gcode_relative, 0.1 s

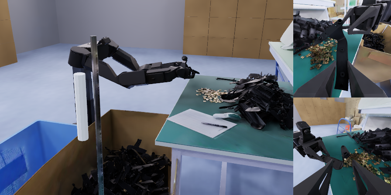R 694 56 142, 44 86 -24, 89 -45 3, 49. L 656 147 85, 50 -82 -29, -86 -51 -2, 30. Camera 1036 -1728 622, -32 88 -34, 94 34 0

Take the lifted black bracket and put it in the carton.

T1 G91 G1 X1.8 Y5.1 Z-1.9 A-0.2 B0.1 C0.2 S49.7
T2 G91 G1 X0.3 Y0.1 Z-0.3 A0.0 B0.0 C0.0 S0.0
